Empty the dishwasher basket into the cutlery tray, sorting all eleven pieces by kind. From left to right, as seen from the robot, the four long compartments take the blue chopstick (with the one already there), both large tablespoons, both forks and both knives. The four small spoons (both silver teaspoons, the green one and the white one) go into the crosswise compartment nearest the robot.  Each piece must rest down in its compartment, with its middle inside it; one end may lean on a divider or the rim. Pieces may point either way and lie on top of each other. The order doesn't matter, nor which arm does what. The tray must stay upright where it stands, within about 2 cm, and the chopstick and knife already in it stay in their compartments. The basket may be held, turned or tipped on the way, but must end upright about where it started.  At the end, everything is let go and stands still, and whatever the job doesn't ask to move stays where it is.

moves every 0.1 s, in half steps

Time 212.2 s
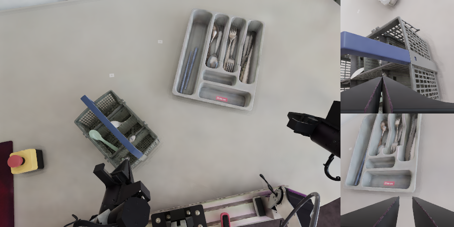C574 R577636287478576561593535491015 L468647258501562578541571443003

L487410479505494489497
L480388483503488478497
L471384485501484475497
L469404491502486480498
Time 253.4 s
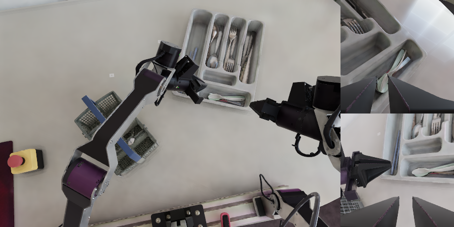C574 R551637293455575547584555493016 L525663319575564519547470417015

R425516504490494512500 L431456514499484502500
R424518502490494512500 L429456514499484502500
R425520498488496511500 L426458511497484503500
R426520494486496510500 L424458510497482503500
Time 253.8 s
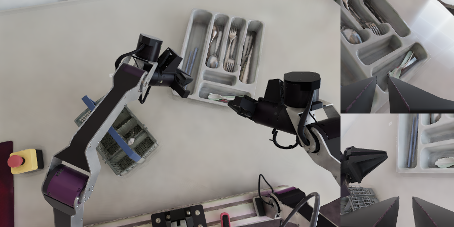C574 R537639294447574542578562490016 L513656321572565525555469422015

R426520490486494510500 L424460508499482502500
R426520488488496511500 L424462504499482502500
R427520486489496509500 L423464499498482501500
R428520482489496509500 L423464497498482501500
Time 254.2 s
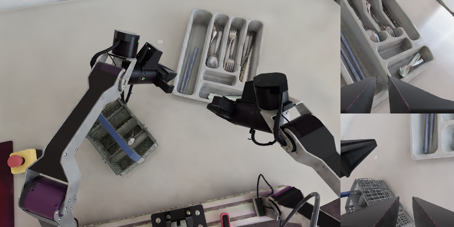C574 R523641293440572536573567486016 L500650322568566532563469429015

R427518480487498509500 L422464495498482501500
R428518476487498509500 L423464493499482504500
R428518474489496509500 L422466489499480504500
R429518472489496509500 L423466485498480501500
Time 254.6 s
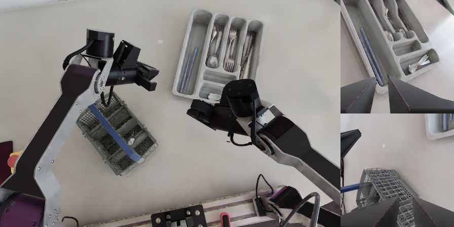C574 R510643289435570530567572480016 L487644321564567538571468437015

R432520469487498509500 L424468481498482501500
R433522467487498509500 L422470480498482501500
R433520465489496507500 L424472477498480501500
R435522461489496507500 L424472475498480501500
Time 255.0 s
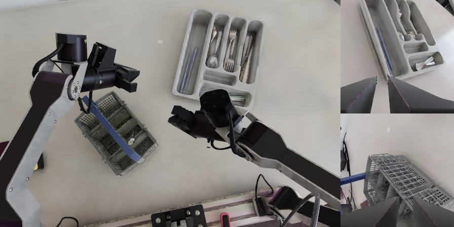C574 R497646283430567524562574475016 L473639317559568544578467446015

R435522461488496507500 L425474471497480503500
R437524460488498507500 L426474469497480503500
R436526462488498507500 L428476463498480501500
R435526461489496507500 L428476461498478501500
